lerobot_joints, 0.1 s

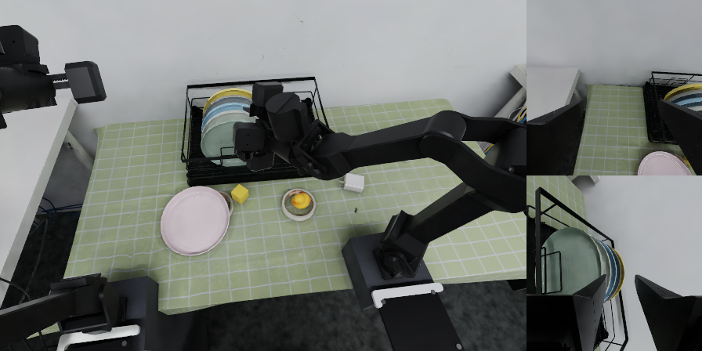R joints 45 84 36 29 17 -64, 337 -39 239, 85 42 -31, 42 -19 89, 34. L joints -1 69 74 -43 0 -1, 350 291 362, 78 -1 -62, -1 -100 1, 86. Camera -125 2 711, 54 -9 -84, -17 -98 -1
{"right_j1.pos": 44.5, "right_j2.pos": 84.1, "right_j3.pos": 35.7, "right_j4.pos": 29.4, "right_j5.pos": 17.4, "right_j6.pos": -63.5, "right_grip.pos": 39, "left_j1.pos": -0.6, "left_j2.pos": 68.7, "left_j3.pos": 73.6, "left_j4.pos": -43.4, "left_j5.pos": 0.5, "left_j6.pos": -0.7, "left_grip.pos": 100}

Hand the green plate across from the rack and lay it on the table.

{"right_j1.pos": 44.6, "right_j2.pos": 88.4, "right_j3.pos": 31.3, "right_j4.pos": 38.1, "right_j5.pos": 17.6, "right_j6.pos": -63.0, "right_grip.pos": 39, "left_j1.pos": -0.6, "left_j2.pos": 68.7, "left_j3.pos": 73.6, "left_j4.pos": -43.4, "left_j5.pos": 0.5, "left_j6.pos": -0.7, "left_grip.pos": 100}
